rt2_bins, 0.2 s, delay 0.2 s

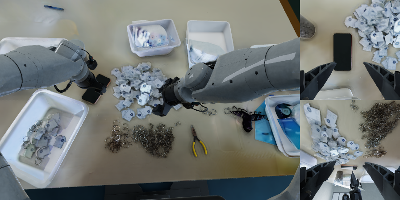R 408 -20 144, 22 48 -85, -91 42 0, 77. L 504 236 76, 15 -9 -98, -49 -87 0, 74. Camera 95 17 799, 43 -2 -90, -5 -100 0

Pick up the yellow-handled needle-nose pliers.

0 128 128 128 128 128 128 0 128 128 128 128 128 128 36
